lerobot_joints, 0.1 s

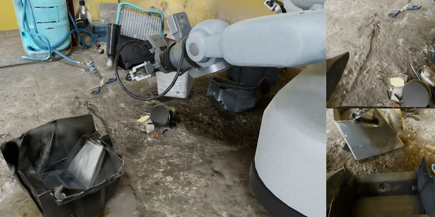R joints -119 68 36 124 19 -14 -2, 284 -255 244, 78 13 -61, 15 -99 -3, 101. L joints 95 -75 -22 -109 -11 14 -3, 401 178 208, 85 -15 -51, -16 -99 1, 93. Camera -142 735 527, 55 -68 -48, -77 -64 0
{"right_j1.pos": -119.0, "right_j2.pos": 67.6, "right_j3.pos": 36.4, "right_j4.pos": 124.1, "right_j5.pos": 19.0, "right_j6.pos": -13.6, "right_j7.pos": -1.7, "right_grip.pos": 100, "left_j1.pos": 95.2, "left_j2.pos": -74.7, "left_j3.pos": -22.2, "left_j4.pos": -109.5, "left_j5.pos": -10.5, "left_j6.pos": 14.3, "left_j7.pos": -3.5, "left_grip.pos": 91}

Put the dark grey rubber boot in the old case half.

{"right_j1.pos": -122.0, "right_j2.pos": 65.5, "right_j3.pos": 42.9, "right_j4.pos": 124.1, "right_j5.pos": 22.9, "right_j6.pos": -12.3, "right_j7.pos": -5.2, "right_grip.pos": 100, "left_j1.pos": 91.4, "left_j2.pos": -75.8, "left_j3.pos": -19.9, "left_j4.pos": -113.8, "left_j5.pos": -11.1, "left_j6.pos": 31.3, "left_j7.pos": -6.1, "left_grip.pos": 91}
